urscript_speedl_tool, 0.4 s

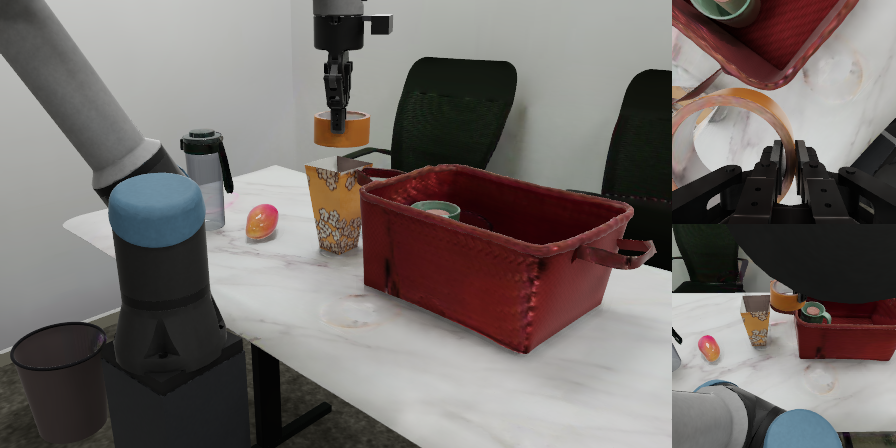R 4 183 960, 0 100 0, -15 0 -99, 9. Camera 470, 0 35 94, 100 0 0

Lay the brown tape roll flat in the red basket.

speedl(in_tool([0.262, 0.100, 0.001, -0.01, 0.00, -0.76]), a=5)
rq_move(255)
